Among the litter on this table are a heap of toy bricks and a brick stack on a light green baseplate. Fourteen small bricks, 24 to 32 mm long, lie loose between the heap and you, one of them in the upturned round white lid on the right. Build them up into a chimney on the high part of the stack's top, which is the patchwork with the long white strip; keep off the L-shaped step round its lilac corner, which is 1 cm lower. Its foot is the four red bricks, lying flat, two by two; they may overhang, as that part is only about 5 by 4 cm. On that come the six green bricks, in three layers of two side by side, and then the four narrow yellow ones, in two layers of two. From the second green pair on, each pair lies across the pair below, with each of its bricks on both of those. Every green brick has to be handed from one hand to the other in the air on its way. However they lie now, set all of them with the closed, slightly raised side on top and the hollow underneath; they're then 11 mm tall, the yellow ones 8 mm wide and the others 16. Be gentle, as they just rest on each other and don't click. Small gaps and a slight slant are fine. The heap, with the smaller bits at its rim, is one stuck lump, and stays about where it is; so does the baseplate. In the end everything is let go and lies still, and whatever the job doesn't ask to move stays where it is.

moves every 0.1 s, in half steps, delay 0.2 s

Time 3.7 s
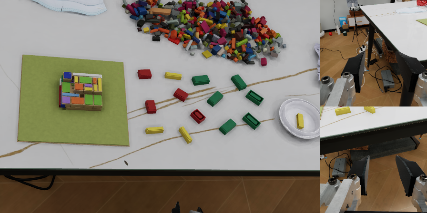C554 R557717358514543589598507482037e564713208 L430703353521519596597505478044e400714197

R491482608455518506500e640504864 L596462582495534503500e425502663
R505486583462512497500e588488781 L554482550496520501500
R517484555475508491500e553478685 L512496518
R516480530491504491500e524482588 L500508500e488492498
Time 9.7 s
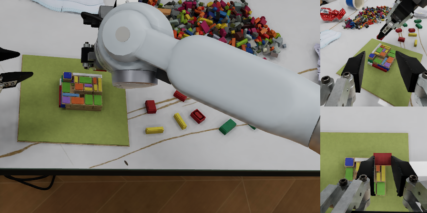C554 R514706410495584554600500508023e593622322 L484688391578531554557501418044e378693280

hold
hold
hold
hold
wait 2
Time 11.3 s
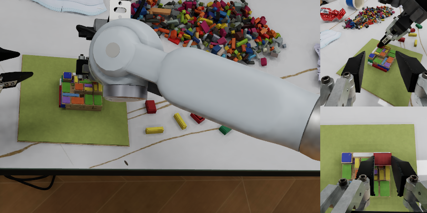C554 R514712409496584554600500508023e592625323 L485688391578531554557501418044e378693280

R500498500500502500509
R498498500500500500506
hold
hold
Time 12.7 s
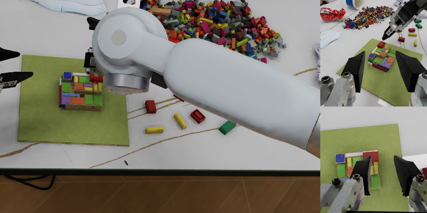C554 R522704408505584554600499492032e595625321 L485688391578531554557501418044e378693280

R619526504500544502505
R604530506500540500500
R590534508500536500500e513528494
R558534506500526500500e504526501
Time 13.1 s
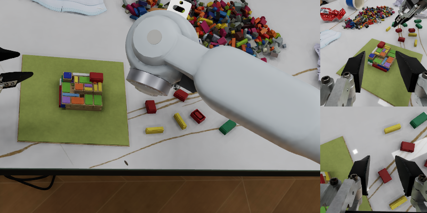C554 R546708408521584550592500461036e601630318 L485688391578531554557501418044e378693280

R535528507500518500500
R511514506500508500500
R504504503
hold
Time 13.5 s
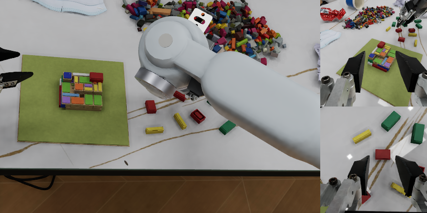C554 R554714409528584546586500449036e602633317 L485688391578531554557501418044e378693280

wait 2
R503514505
R507526507
R509530507
R507526507
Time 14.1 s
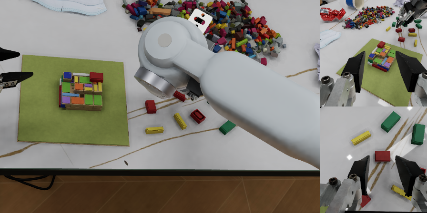C554 R555716410528584546586500449036e602634318 L485688391578531554557501418044e378693280

R503518506
R501512504
R501506504500498500477
R500502502500498500477
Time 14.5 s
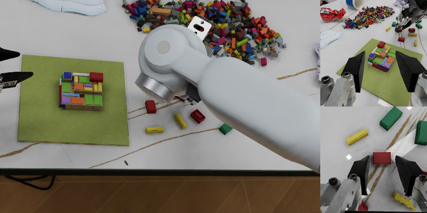C554 R556720411528584546586500449036e602635318 L485688391578531554557501418044e378693280

R500502500500500500484
R500502500500500500492
R500502500500500500492
R500500500500500500492
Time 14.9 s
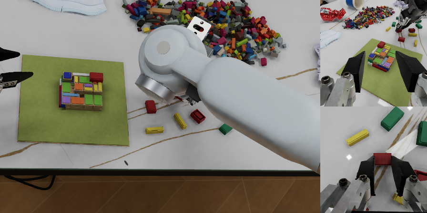C554 R556720411528584546586500449023e602634318 L485688391578531554557501418044e378693280

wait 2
R500488500
R500474500
R482452498500488500490
R462436495502478500490
R419440487502466502490
R384450478502456502490
R364464473500452502490e484504516
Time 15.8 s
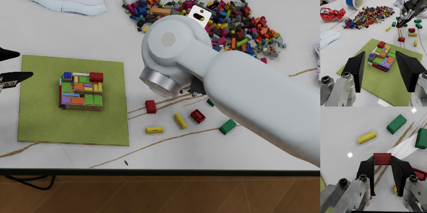C554 R549710410522584549592499461023e602632318 L485688391578531554557501418044e378693280

R364470473500454500490e477510523
R382488476500460500490
R398496478502462502490
R437508485500472500490
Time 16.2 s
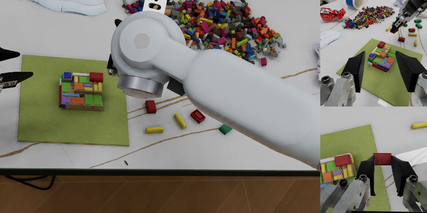C554 R523705405505584553600499493023e599632320 L485688391578531554557501418044e378693280

R465516489500480500490
R484512496500490500490
R497506495
hold
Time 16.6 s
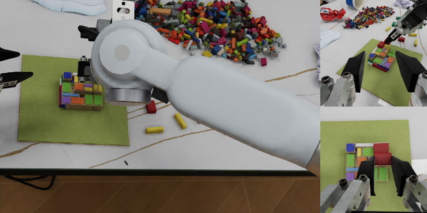C554 R514707403496584554600500508023e597633322 L485688391578531554557501418044e378693280

hold
R500512502500500500507
R499528504
R500528502
R500516502498500502500
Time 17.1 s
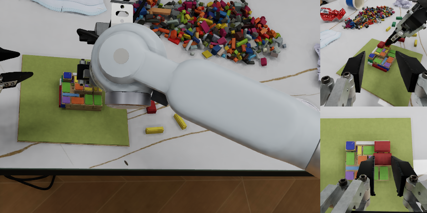C554 R514710403496584554600500508023e597633322 L485688391578531554557501418044e378693280

R499504504
R500500502
hold
hold
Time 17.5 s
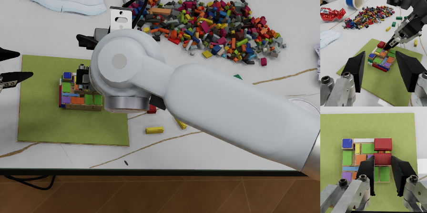C554 R514712403496585553600500508023e597635322 L485688391578531554557501418044e378693280

R500498500500500500514
R500498500500500500509
R500498500500500500506
hold
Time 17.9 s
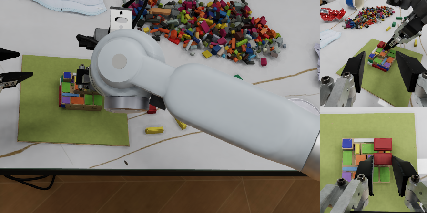C554 R514712403496585553600500508032e597635322 L485688391578531554557501418044e378693280

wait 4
R500488498
R501476496
R519462493502496500500
R538456487502492500500
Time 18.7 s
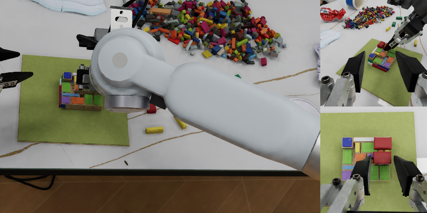C554 R514710403496585552600500508032e599634320 L485688391578531554557501418044e378693280

R577482484502490500500
R603506484502488500500
R605532486500490500500
R584540489500490500500
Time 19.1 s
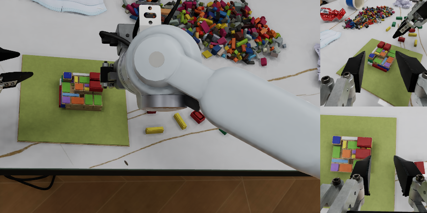C554 R529706400492584553599500515032e608634311 L485688391578531554557501418044e378693280

R549542493498492500500
R526538500498496502500
R506522501
R508510499
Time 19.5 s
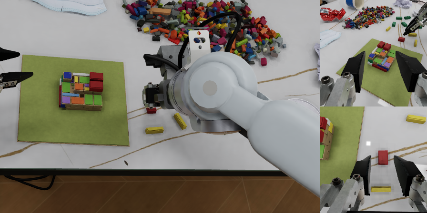C554 R540712400488584553598500521032e617638301 L485688391578531554557501418044e378693280

hold
hold
R499514504
R499526508
R499532508
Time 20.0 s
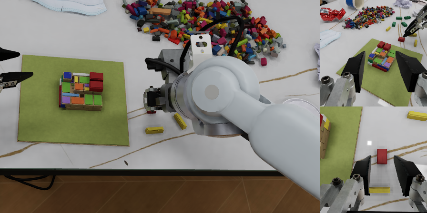C554 R541714400488584553598500521032e617639301 L485688391578531554557501418044e378693280

R499530508
R499520506e490484513
R499514504e490480511
R499502504500500498476
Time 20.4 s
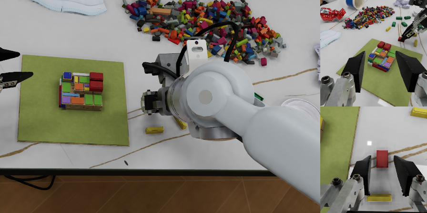C554 R540720401488584552598501521032e616639302 L485688391578531554557501418044e378693280

R500500502500500498476
R500500502500500500484
R502500502500500500494
R500500502500500500493
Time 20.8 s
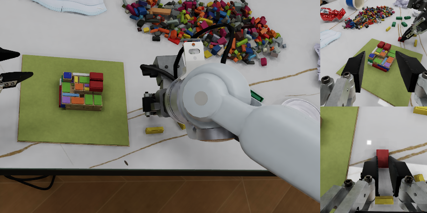C554 R540720402489584552598500521015e615637303 L485688391578531554557501418044e378693280

R500500500500500500493
hold
hold
R500486500
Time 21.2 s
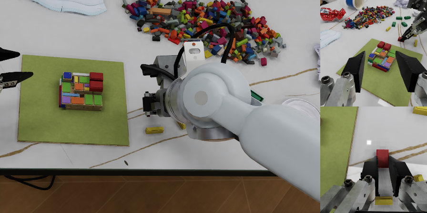C554 R540720402489584552598500521015e615637303 L485688391578531554557501418044e378693280

R500474500
R494460503500486500490
R485454504500472500490
R474456511502458500490
R464464511502448500490
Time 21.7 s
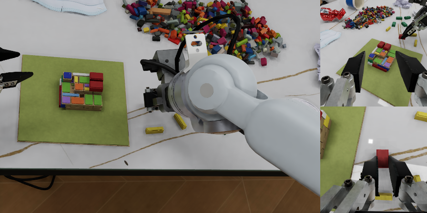C554 R538714402483585550595500532016e615632303 L485688391578531554557501418044e378693280

R464476513500444498490
R461482517500444498490e457444530
R451486517498444498490e446452543
R447482521500442498490
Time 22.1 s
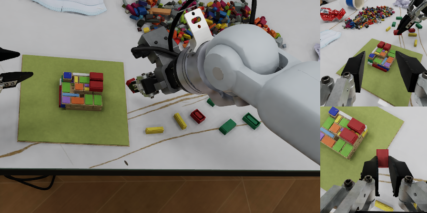C554 R527708403463584539573501568015e609620306 L485688391578531554557501418044e378693280

R446488523502442498490
R449496521500442498490
R451502519500444500490
R456502524500446500490
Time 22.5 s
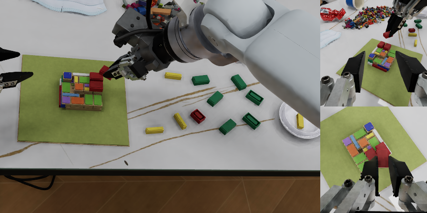C554 R514705405449584519536501593015e596614316 L485688391578531554557501418044e378693280

R469508520500454498490
R475508519502460498490
R488512513502472500490
R496516512500484500490
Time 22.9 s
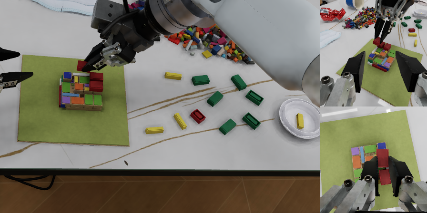C554 R506705407446584500500500600015e581616327 L485688391578531554557501418044e378693280

R501512506500492500490
R499506504
hold
hold
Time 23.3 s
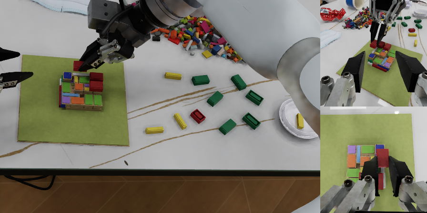C554 R506707408447584496492500600016e577619331 L485688391578531554557501418044e378693280

hold
R505516495500500500507
R509532491
R509530491
R505520493
R500508498
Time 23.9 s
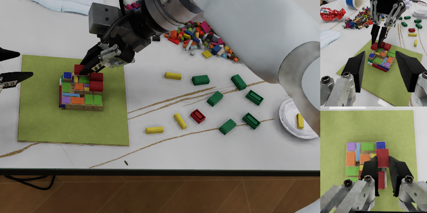C554 R507711407446584496492500600016e577620330 L485688391578531554557501418044e378693280

R500504500
hold
hold
R502502500500500500514
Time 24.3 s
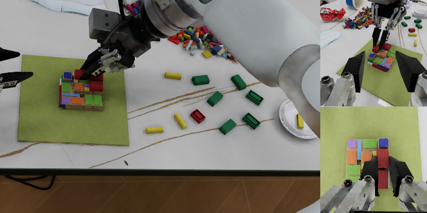C554 R507712407446584496492500600016e578621331 L485688391578531554557501418044e378693280

R502502500500500500508
R502502500500500500505
hold
hold
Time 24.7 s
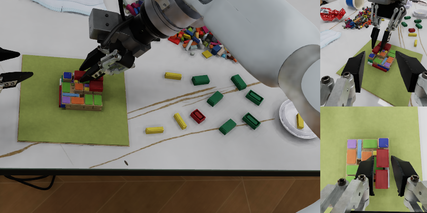C554 R507712407446584496492500600024e578620330 L485688391578531554557501418044e378693280

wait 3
R502488500
R504476501
R529462498498514498500
R549452495498530498500
R587468482499542496500
R613488469497548494500
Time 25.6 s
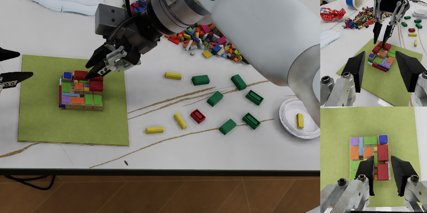C554 R513706408447585501503501600024e585618325 L485688391578531554557501418044e378693280

R629506461497548494505e616506409
R625510461497544495505e605522410
R618512462497544495500
R619514468499546494500
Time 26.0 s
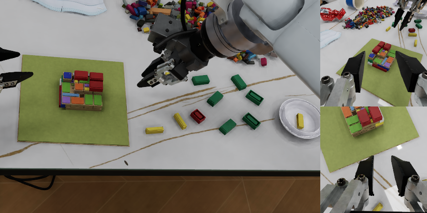C554 R540707402455588517538502592028e604616309 L485688391578531554557501418044e378693280

R603520472499544496500
R586526476497542495500
R547522484498530498500
R519518493500518498500
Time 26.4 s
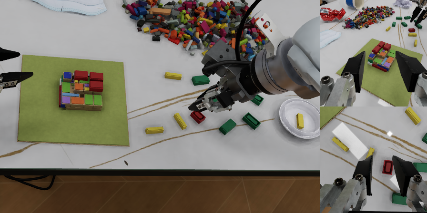C554 R562711398467590529567501575028e617620295 L485688391578531554557501418044e378693280

R503510496498508498500e494480501
Re494484503
hold
hold
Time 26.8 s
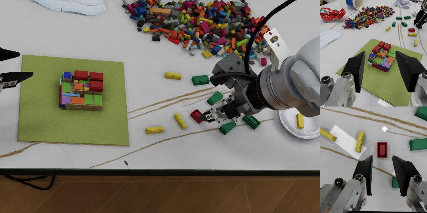C554 R565714397470590531573500569028e618620292 L485688391578531554557501418044e378693280

hold
hold
hold
hold
hold
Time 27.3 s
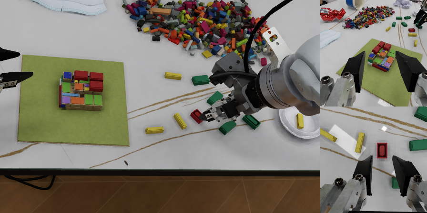C554 R565714397470590531573500569028e618619293 L485688391578531554557501418044e378693280

hold
R498512502 L498492500496500497483
R495526505 L496484497495500495483
R495532503 L498482498489500492488
R497528504e479474519 L501484496484500488500e485472508
R497518504e477464517 L508486499478500483500e486470512
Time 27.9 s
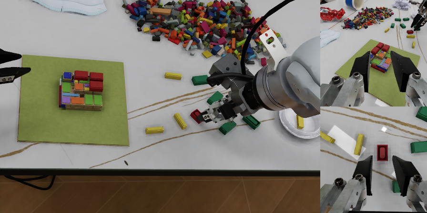C554 R564717397470590531573500569028e617618294 L484686390579531552556495418028e377692280

R506514501 L510494501474498484500
R506508501500500498480 L522500501470498482500
R502504500500500500480e483472508 L528498500469498478500e512498518
R502504498500500500485e476464511 L530506502469498478500e508492517
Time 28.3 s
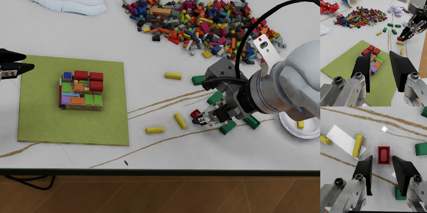C554 R563720398470590531573500569023e613614297 L488684389583529547554472421027e377690283

R508504497500500498493 L530508504470498480500
R506490497498500498493 L534508503469500478500
R500476498498500500493e484468500 L536510503467500477500e518502519
R496464501512492500490e492464483 L535514507467498477500e512494518
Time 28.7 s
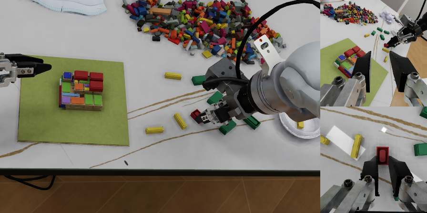C554 R564720398471590531573500569016e611610297 L495684388588525541548446430027e381690286

R499460504525484497490 L537514507469498480500
R489468494535476499490 L542514504469498480500
R476468495542470500490 L542516504469500478500
R467472491544468500490 L540516503469500478500e512496516
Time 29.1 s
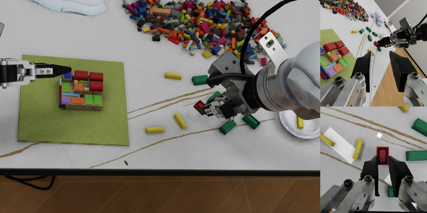C554 R563711400468585542565487575016e614609291 L503686389591519537537424446027e385692289

R463474491547466498490 L538518505467498477500e506486517
R461476489547466498490 L535518507469498480500
R459478488546466500490e539572449 L540518505469498480500
R459480490546466500490e537582455 L540516505469498480500e520504515
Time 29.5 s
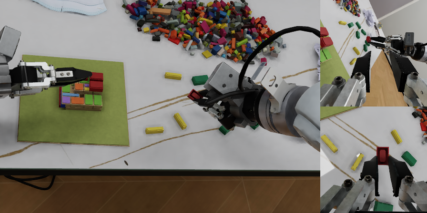C554 R557705400457567560544457579016e622618279 L511688389594511533523409466027e389693292

R459480490546468502490 L533514507471498478500e514496516
R459478490546468500490 L527514508476500483500
R459482490545466498490 L525514506478500485500
R461486491545466498490 L520512505480500487500
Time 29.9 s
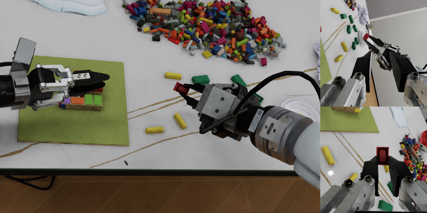C554 R548700399442544568525430567016e628630273 L518690390595503532508401486027e393695294

R464488495544468500490e491494537 L516512504483498490500e507494509
R465492493545468498490 L511506508489498492500e500486512
R465496493545466496490 L511506506492500497500
R467502491543466498490 L505502507
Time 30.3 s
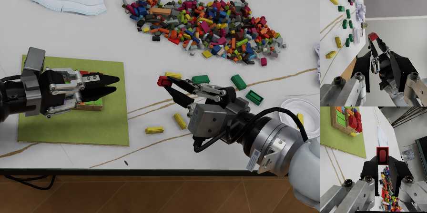C554 R540694398426521564510409541016e626634279 L522692390595500532500400498027e395695296

R469504494541468498490 L504502503
R476508495535474497490
R480508497529478496490 Le493482507
R486510498519484497490 Le491480509
